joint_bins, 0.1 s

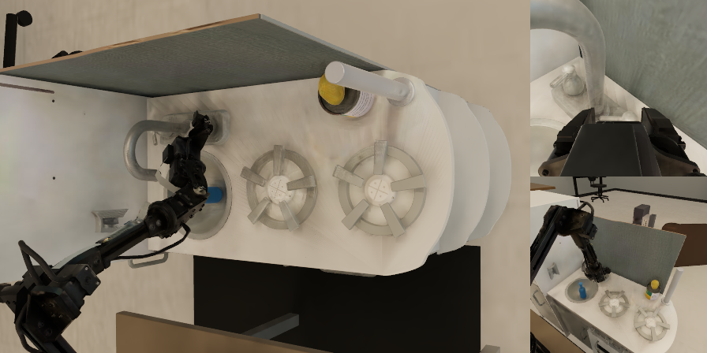R joints 6 53 17 -40 -42 8, 419 114 57, 67 51 -54, 65 -75 10, 55. Camera 354 -496 748, -1 56 -83, 0 -83 -56

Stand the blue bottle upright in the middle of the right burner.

127 118 136 127 129 130 254
